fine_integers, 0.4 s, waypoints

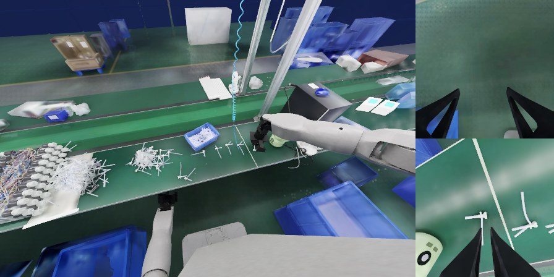R 553 -343 35, -1 0 -100, 34 94 0, 16. L 461 294 -320, 64 8 -76, -7 -98 -17, 89. Base. Head -12 53. Camera 169 47 710, 59 -12 -80, -20 -98 0
55295,-34336,3455,-5374,-30843,-11,1617,46124,29421,-31983,-28233,1856,-10172,8906,0,0,0,-2056,9231

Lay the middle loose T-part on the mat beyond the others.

54921,-30257,6419,-5993,-30936,-27,1786,46137,29419,-31975,-28231,1857,-10178,8890,-2,-1,-1,-2058,9242
